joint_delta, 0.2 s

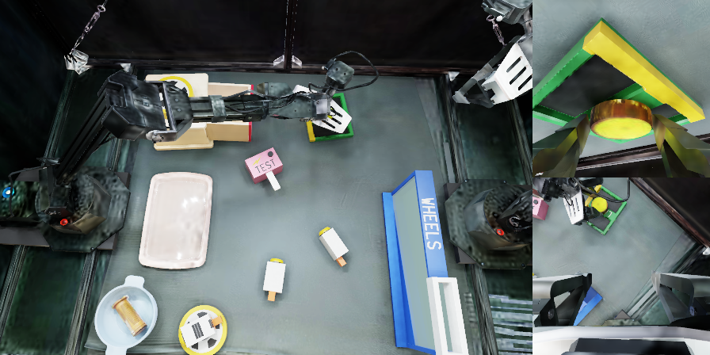R joints -48 -39 23 1 80 -1, 168 -302 304, 31 29 -90, 70 -72 0, 64. L joints 19 45 -23 31 43 -55, 273 -99 27, 48 -32 -82, 56 83 1, 53. Camera -201 28 784, 36 2 -93, 4 -100 -1

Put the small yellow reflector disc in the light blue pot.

L492471491480536526459
